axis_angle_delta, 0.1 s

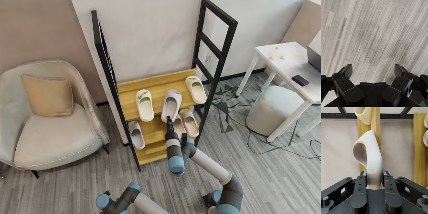R 398 65 871, 98 -19 -9, -9 1 -100, 25. L 143 545 323, 0 0 -100, 40 -92 0, 85. Camera -141 278 1714, 60 -18 -78, -29 -96 0

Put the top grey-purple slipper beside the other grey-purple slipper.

right position: 0.0 -0.2 0.1; rotation: 0.39 -0.57 -0.73 0.2; gripper: 0.0
